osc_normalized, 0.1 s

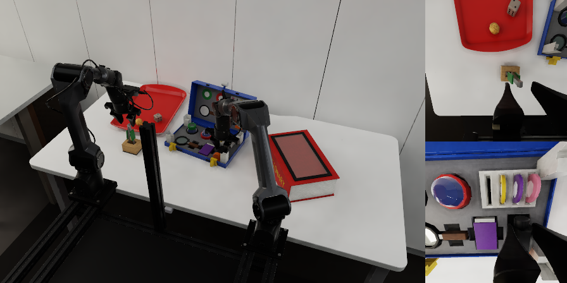R 382 -43 35, 11 -3 -99, -19 -98 0, 36. L 291 323 147, 20 0 -98, -1 -100 0, 46. Camera -697 -347 991, 74 24 -63, 31 -95 1

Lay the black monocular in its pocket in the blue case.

[-0.003, 0.010, -0.005, 0.000, 0.000, 0.000, 0.02, 0.000, 0.000, 0.000, 0.000, 0.000, 0.000, 0.09]
